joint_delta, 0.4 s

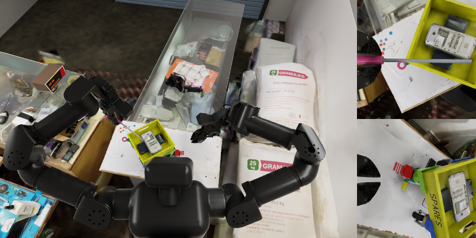R joints -145 -64 140 -127 -61 18 53, 344 -122 121, -11 57 -82, 97 25 5, 7. L joints -137 63 -108 -116 23 12 -99, 387 246 244, 1 -2 -100, -77 63 -2, 14. Camera -159 -7 1091, 55 -3 -84, -2 -100 3

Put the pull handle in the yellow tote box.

R485469501399406592346498 L475410478490549476550486
